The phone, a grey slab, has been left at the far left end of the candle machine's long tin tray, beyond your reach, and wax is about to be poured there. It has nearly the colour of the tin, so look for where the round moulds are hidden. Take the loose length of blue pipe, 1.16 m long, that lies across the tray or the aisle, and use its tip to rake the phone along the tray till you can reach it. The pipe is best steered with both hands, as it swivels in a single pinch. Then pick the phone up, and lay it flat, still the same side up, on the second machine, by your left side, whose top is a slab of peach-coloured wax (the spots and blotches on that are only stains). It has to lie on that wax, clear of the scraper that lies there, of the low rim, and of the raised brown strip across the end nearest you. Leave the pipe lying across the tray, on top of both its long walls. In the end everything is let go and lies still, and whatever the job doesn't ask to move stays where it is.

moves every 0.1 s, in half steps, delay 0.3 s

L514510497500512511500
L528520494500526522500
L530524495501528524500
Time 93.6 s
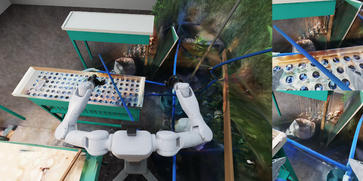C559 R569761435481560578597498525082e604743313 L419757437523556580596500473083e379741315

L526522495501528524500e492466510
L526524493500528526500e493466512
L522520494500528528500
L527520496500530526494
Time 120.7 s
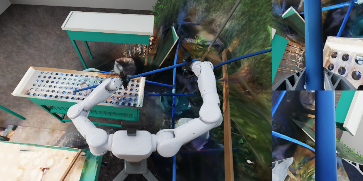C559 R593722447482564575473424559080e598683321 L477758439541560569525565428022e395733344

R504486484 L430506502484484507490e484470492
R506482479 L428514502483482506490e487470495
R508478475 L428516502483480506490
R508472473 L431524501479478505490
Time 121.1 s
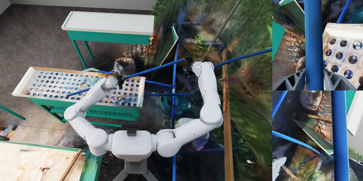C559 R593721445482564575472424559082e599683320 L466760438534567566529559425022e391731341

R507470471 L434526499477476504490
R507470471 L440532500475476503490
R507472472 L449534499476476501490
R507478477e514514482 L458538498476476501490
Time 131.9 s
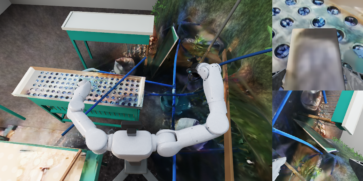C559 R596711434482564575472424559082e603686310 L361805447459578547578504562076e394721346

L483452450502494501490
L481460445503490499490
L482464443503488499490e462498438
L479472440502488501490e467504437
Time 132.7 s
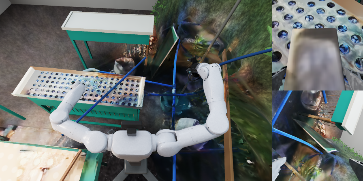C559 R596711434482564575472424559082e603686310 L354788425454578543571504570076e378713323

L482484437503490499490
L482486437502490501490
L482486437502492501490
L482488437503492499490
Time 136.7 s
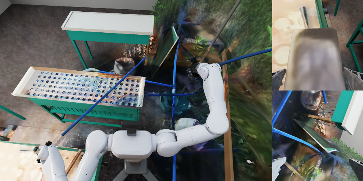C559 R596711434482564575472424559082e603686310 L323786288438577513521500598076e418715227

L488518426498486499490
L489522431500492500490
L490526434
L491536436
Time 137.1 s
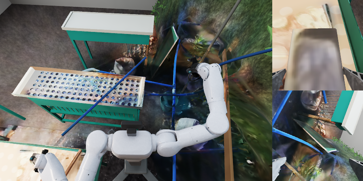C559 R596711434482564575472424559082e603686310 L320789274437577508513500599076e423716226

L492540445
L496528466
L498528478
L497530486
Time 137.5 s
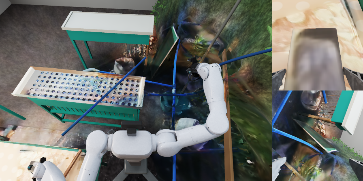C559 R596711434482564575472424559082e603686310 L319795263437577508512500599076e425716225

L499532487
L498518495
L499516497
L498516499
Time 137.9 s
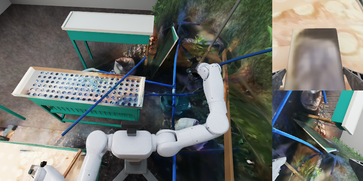C559 R596711434482564575472424559082e603686310 L318801258437577507511500599076e425719225

L500518500
L498516499
L498512499
L499512502
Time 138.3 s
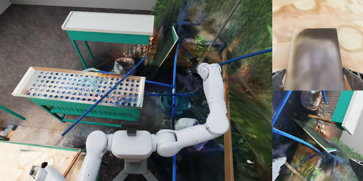C559 R596711434482564575472424559082e603686310 L318804257437577507511500599076e424720226

L499514502
L499512502
L502510501
L504508501
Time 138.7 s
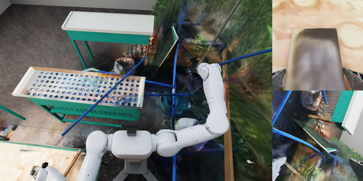C559 R596711434482564575472424559082e603686310 L318806257437577507511500599076e424721226

L506508502
L506508502
L506508502
L506508502
L504508501
L504508501
L506508502501500498514
L506508502501500498508
L506508502501500498506
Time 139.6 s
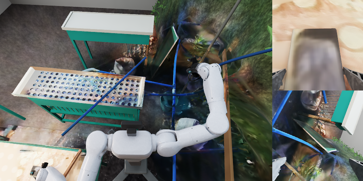C559 R596711434482564575472424559082e603686310 L317806257436576507511500599076e423722226

L505508498
L505508498
L505508498
L508490497
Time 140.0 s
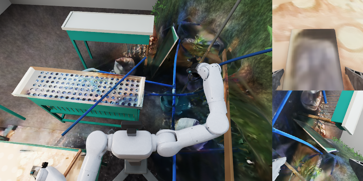C559 R596711434482564575472424559082e603686310 L317806258436576507511500599081e424722226

L508472497
L508450497
L508438497
L516438493
L520438493
L523448492
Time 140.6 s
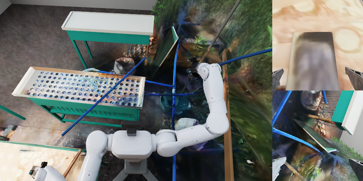C559 R596711434482564575472424559082e603686310 L319800258437577508511499599082e426718225

L522456494
L513476494
L503490497
hold
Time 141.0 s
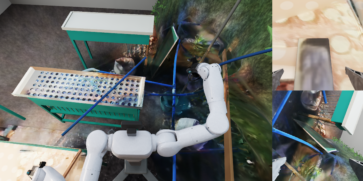C559 R596711434482564575472424559082e603686310 L324789257437577508511499599082e431712224

hold
L501498498
L501498498
L501498498
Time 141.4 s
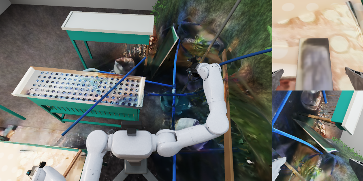C559 R596711434482564575472424559082e603686310 L324788257437577508511499599082e433711224

hold
hold
hold
hold
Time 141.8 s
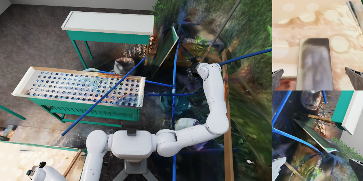C559 R596711434482564575472424559082e603686310 L324787257437577507511500599082e433711224

hold
hold
hold
hold
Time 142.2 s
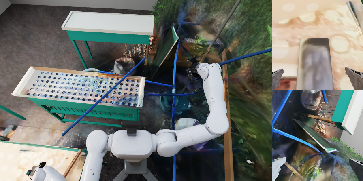C559 R596711434482564575472424559082e603686310 L324787257437577507511500599082e433711224

hold
hold
hold
hold
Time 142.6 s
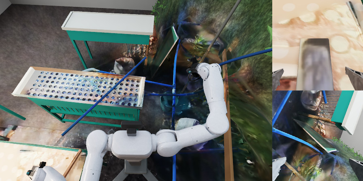C559 R596711434482564575472424559082e603686310 L324787257437577507511500599082e433711224

done
